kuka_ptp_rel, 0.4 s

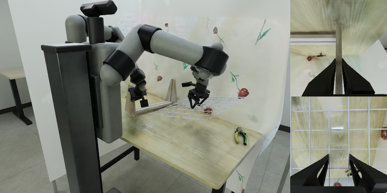R joints -41 71 -46 -122 3 43 -63, 421 -239 151, 5 18 -98, 98 -19 2, 54. L joints -85 12 -112 -112 4 86 -59, 309 128 126, 13 61 -78, -96 26 5, 16. Camera -452 -610 534, 72 60 -34, 64 -77 0

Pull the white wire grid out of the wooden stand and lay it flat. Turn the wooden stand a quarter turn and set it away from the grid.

R: GRIP(13.7)
L: PTP_REL {A1 -0.98, A2 -0.60, A3 0.22, A4 0.87, A5 6.94, A6 -0.92, A7 5.83}
L: GRIP(0.0)
